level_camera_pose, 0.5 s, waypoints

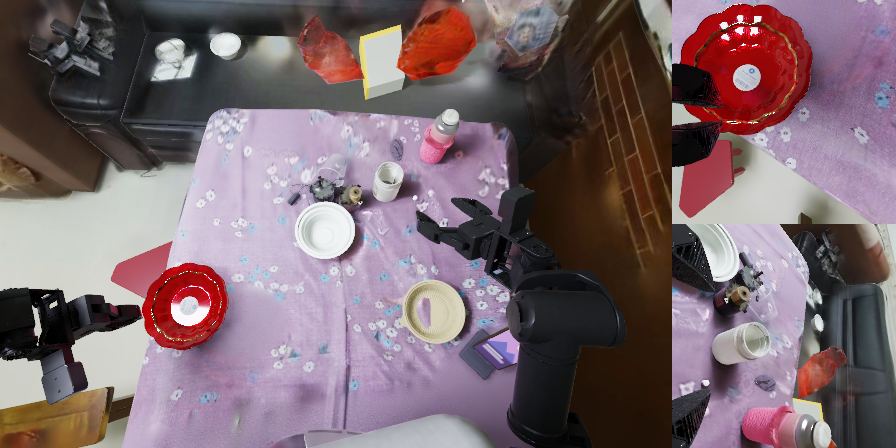R 211 701 290, -44 54 72, 90 21 39, 92. L -436 771 53, 15 99 7, -89 17 -42, 12. Camera 887, 0 94 33, 100 0 0
R553675323456554572590521539092 L391693263515599507411517458012

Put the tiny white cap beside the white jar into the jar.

R535695337460574554589518541092
